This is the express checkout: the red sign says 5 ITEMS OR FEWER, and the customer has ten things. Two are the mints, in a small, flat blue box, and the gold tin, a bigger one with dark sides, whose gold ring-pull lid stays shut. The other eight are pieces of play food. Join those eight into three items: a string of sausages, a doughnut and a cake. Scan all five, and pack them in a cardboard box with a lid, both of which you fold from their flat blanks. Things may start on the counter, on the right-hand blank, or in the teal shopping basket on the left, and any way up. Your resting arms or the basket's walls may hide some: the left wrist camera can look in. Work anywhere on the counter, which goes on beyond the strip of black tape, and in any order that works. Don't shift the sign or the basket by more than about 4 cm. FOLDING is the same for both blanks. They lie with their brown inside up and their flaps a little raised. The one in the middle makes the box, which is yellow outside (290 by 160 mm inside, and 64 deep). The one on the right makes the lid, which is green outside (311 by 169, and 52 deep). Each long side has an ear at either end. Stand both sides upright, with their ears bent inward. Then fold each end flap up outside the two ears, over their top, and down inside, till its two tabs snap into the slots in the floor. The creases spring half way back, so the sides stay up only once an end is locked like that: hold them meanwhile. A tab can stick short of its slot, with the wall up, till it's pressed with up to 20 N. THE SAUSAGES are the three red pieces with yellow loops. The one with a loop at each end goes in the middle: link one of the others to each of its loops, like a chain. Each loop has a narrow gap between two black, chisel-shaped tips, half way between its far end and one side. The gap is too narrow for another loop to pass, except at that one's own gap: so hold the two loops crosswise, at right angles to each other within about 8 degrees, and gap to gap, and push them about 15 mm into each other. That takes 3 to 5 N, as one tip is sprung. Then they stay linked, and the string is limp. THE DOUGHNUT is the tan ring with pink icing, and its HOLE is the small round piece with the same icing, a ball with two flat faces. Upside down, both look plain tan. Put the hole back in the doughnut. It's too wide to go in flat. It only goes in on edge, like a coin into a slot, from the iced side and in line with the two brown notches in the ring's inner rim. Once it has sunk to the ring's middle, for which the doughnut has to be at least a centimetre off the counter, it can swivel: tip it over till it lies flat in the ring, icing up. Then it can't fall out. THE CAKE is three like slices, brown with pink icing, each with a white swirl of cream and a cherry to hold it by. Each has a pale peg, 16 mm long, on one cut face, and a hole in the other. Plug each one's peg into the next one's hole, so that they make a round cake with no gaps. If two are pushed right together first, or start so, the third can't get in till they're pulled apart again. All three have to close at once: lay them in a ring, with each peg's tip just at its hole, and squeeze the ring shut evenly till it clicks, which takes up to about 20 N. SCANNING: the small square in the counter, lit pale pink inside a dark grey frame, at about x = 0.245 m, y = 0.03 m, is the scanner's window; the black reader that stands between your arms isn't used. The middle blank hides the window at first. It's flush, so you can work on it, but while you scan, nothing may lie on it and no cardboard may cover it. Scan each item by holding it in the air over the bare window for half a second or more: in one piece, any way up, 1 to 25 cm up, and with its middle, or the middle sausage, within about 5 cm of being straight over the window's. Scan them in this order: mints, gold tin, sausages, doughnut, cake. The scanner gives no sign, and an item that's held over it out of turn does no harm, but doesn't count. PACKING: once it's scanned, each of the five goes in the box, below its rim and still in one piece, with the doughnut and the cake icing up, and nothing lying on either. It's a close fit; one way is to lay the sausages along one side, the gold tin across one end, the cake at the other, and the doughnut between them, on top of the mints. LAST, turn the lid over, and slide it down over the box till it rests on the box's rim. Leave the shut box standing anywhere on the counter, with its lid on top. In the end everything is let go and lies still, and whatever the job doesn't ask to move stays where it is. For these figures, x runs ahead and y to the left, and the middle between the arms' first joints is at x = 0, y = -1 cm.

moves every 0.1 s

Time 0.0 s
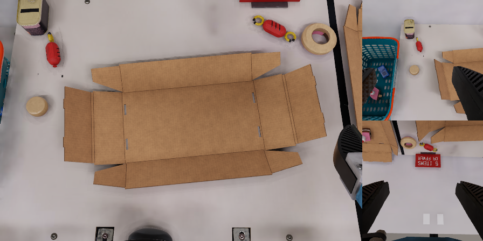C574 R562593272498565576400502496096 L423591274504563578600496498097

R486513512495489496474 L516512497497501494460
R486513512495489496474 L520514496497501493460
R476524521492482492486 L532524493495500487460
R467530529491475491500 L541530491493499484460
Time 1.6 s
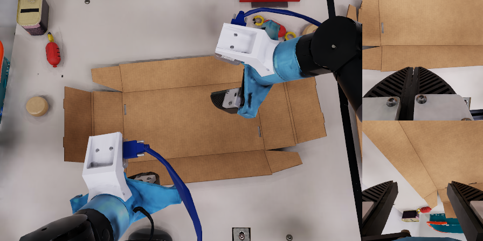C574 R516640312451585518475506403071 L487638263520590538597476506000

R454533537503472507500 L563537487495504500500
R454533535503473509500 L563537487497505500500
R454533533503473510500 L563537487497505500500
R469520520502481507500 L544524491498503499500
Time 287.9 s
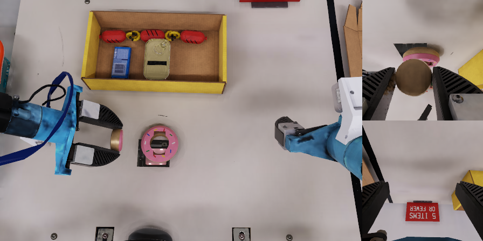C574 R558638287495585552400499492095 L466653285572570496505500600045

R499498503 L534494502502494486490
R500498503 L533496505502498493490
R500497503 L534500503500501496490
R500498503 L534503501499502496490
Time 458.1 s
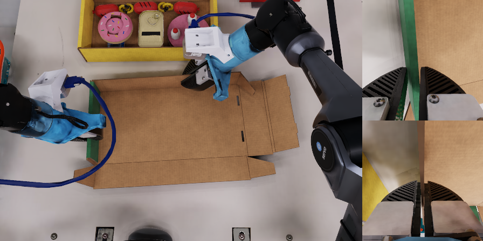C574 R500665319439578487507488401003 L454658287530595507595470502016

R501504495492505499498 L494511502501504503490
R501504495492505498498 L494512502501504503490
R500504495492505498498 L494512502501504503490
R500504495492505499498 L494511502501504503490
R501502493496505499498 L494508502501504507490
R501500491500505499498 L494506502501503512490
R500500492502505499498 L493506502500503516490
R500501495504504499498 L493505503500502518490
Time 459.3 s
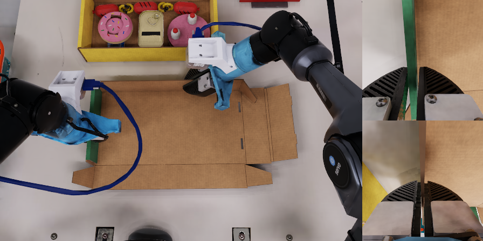C574 R501665316438578494503495400002 L454659286507600506600493498018

R497500501 L494501505501500508512
R497500501 L490503506501498507500
R497500501 L489504506501498506500
R497500502 L489503506501498505500
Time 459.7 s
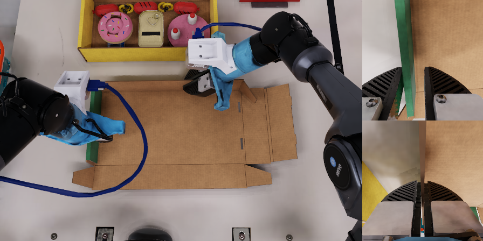C574 R501665316438578495503496400002 L455659286505600506600495498025

R497500502 L490503496501499505500
R498500501 L490504485501499505500
L490503477501499505500
L490502475501499504500
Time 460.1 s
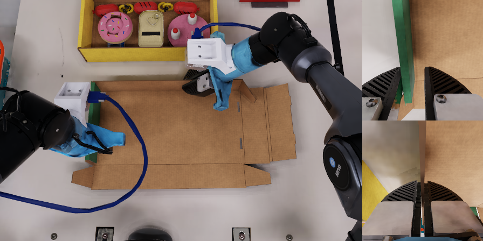C574 R501665317438578495503496400002 L455660279504600504600496498025

L490501476502498504500
L490501477502498504500
L488503484503506504500
L486504491503514504500
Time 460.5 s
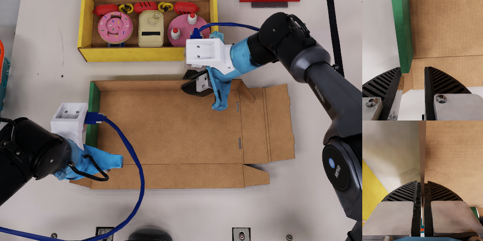C574 R500665317438579496502497400002 L454660270503600504600497495025

L484506499504524504500
L483507505504530503500
L483509508504527503500
L484511509504522503500
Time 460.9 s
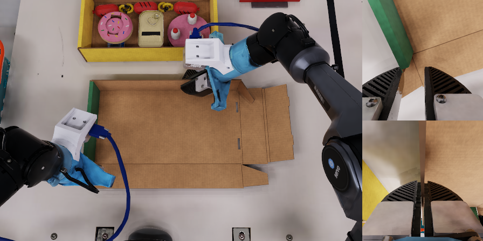C574 R500665317438579496502496400002 L451662268505600504593497464025

L487513508503512503500
L490515508503505503500
L491512507502501503500
L491509506501499503500
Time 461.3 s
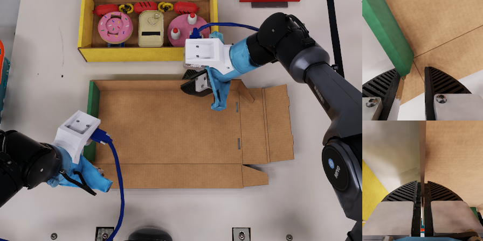C574 R500665317438579496502496400002 L450664268506600506590497456025

L491507505501499504500
L491506505501499504500
L491506505501499504500
L490505505501499504500
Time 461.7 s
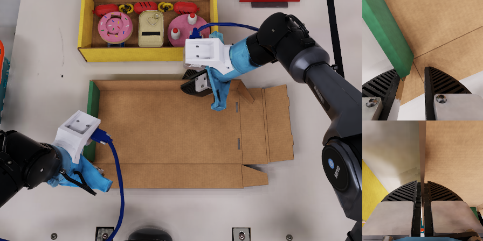C574 R500665317438579496501496400002 L450665269506600506590497456025

L490505505500499504500
L490506505500499504500
L490505505500499504500
L491505505501499504500
L491505505501499504500
L491505505501499504500
L490505505501499504500
L490505505501499504500
L491504504500499503500
L492504504500499503500
L493504504500499503500
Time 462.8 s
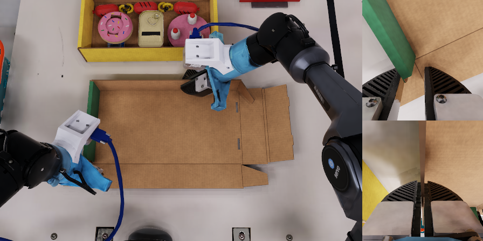C574 R500665317438579496501496400002 L450665269505600506590498456025

L493504503500499503500
L493503504
L493503504
L493503504
L493503504
L493503504
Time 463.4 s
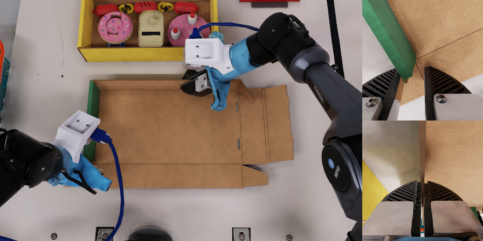C574 R500665317438579496501496400002 L449665269505600506590498457025

L494502503
L496501503
L498500502
hold
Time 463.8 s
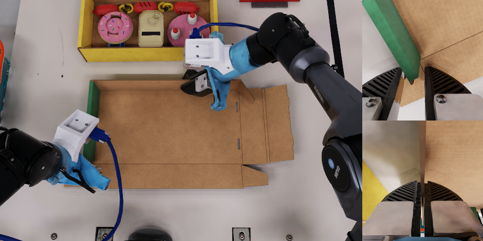C574 R500665317438579496501496400002 L448666269503600506590500457025

hold
L499500501501500500488
L499500501501500500488
L500500501500500500493
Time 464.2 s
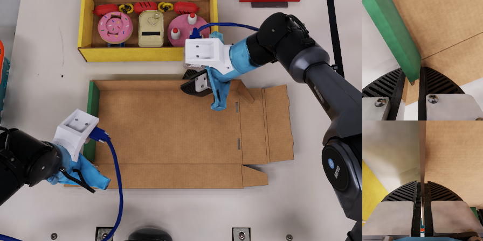C574 R500665317438579496501496400002 L448666270503600506590500457015

hold
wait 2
L500501499497500502500
L501502498495501503500
L501501498495500502500
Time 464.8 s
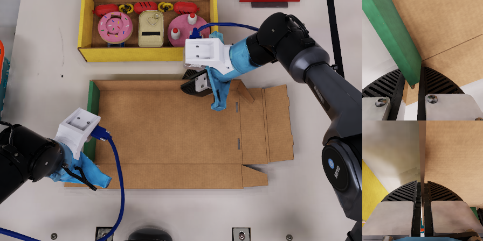C574 R500665317438579496501496400002 L448666270502600504590500457014

L500500498497500501500
L500500498
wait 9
L501499500
L502499501
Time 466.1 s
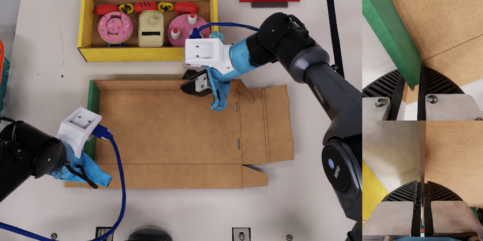C574 R500665317438579496501496400002 L448666270501600502590500457014

L502500503
L503500504
L503499504
L503499504
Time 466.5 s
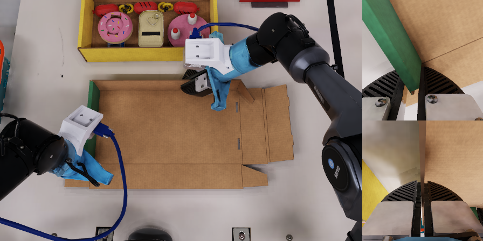C574 R500665317438579496501496400002 L449666271501600502590500457014

L503499503
L502499503
L502499503
L502499503
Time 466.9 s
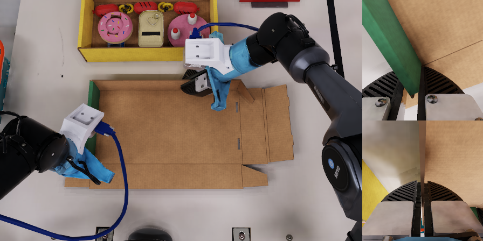C574 R500665317438579496501496400002 L449666271501600502590500457014

L502499502
L501499501
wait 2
L501499501501500500495
L501499501501500500495
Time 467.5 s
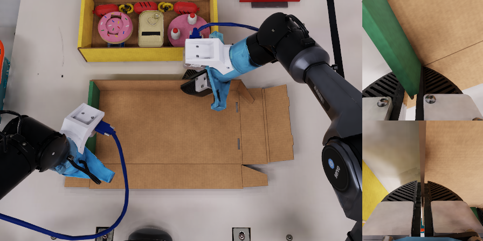C574 R500665317438579496501496400002 L449667272501600502590500457010

L501499501501500500494
L501499501501500500495
L501499501501500500495
L501499501501500500495
L500499501501500500495
L500499501501500500505
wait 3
L501499501
R500502500 L501499502
R500503500 L502500502501500498500
R500504500 L502500502
R500505500 L502500503502501498500
R500506500 L503500504502501497500
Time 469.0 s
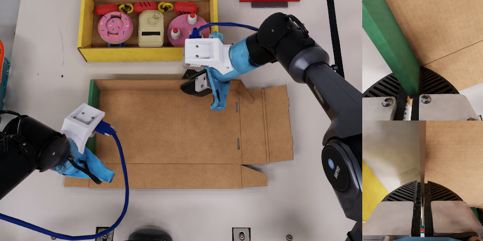C574 R500665317439579496501496400002 L449666272501600502590500457006

R500507500 L504500504503500496500
R501508500 L504500505503500496500
R500509500 L504500506503500496500
R501510499 L505500507504501496500
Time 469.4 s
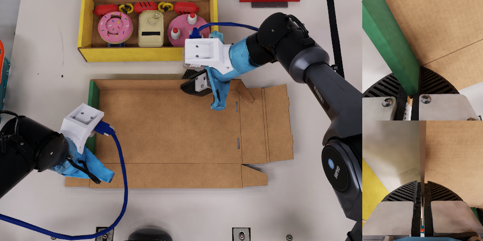C574 R500665317439579497501497400002 L450667272503600502590498457006

R501510499 L505500507504501496500
R500510499 L505499508504501496500
R500510498 L506499508504501495500
R500510498 L506498508505500495500
